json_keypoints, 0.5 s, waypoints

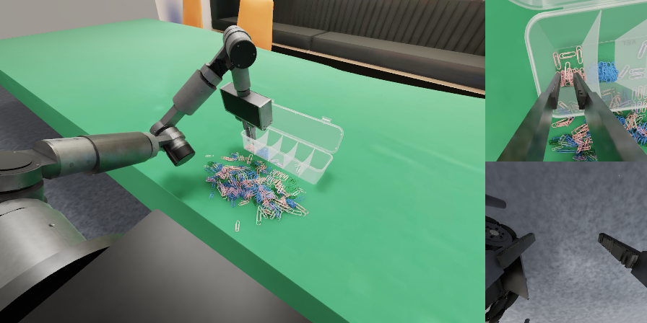R 180 -378 -498, 10 -5 -99, 5 -100 6, 92. L 610 332 36, 20 -5 -98, -21 -98 1, 18. Base. Head 35 42. Camera 130 32 447, 61 43 -67, 57 -82 0
{"right": {"points": [168.0, -372.1, -378.4, 176.9, -322.6, -500.9, 182.2, -434.3, -494.4]}, "left": {"points": [586.0, 337.9, 153.7, 605.6, 313.7, 36.3, 613.5, 350.6, 36.1]}, "base": [0.0, 0.0, 0.000], "head": [0.611, 0.732]}

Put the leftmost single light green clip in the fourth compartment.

{"right": {"points": [168.1, -372.0, -378.5, 176.9, -322.5, -501.0, 182.2, -434.2, -494.5]}, "left": {"points": [583.8, 343.4, 219.9, 603.1, 320.9, 102.0, 613.1, 357.5, 102.8]}, "base": [0.0, 0.0, -0.001], "head": [0.610, 0.731]}
